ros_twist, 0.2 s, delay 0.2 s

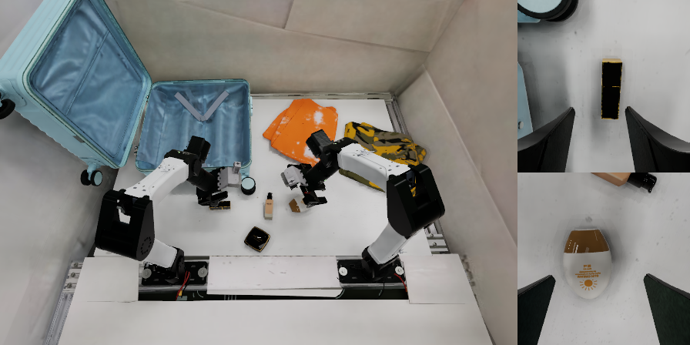R 244 -109 66, -16 54 -82, 94 33 3, 95. L 241 189 63, 4 -48 -88, -100 -6 -1, 55. Camera -195 40 927, 52 0 -85, -1 -100 -1

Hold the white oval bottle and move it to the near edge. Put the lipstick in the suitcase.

right_twist: {linear: {x: -0.005, y: 0.002, z: -0.080}, angular: {x: 0.00, y: -0.01, z: 0.02}}
right_gripper: {position: 0.095}
left_twist: {linear: {x: -0.003, y: -0.004, z: -0.086}, angular: {x: 0.00, y: 0.01, z: -0.01}}
left_gripper: {position: 0.054}
